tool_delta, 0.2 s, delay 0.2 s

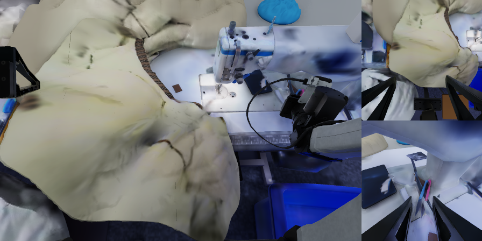R 375 498 367, 35 44 83, 93 -4 -37, 41. L -289 235 203, -3 88 48, 100 0 5, 98. Camera 546, 0 87 50, 100 0 0

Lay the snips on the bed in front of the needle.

R498505509500498512501 L500500500
